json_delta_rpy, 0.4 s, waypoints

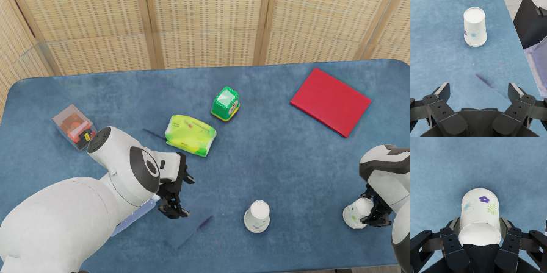R 320 -416 70, 3 24 -97, -99 17 1, 57. L 345 80 151, -10 -53 -84, -99 17 1, 84. Camera -21 49 1121, 49 -2 -87, -4 -100 0

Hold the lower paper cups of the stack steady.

{"right": {"position": {"x": 1.4, "y": -1.2, "z": -1.2}, "rotation": {"roll": 0.0, "pitch": -0.3, "yaw": 0.0}, "grip": 0.82}, "left": {"position": {"x": -1.5, "y": 0.3, "z": 0.7}, "rotation": {"roll": -0.3, "pitch": -0.1, "yaw": 0.0}, "grip": 1.00}}
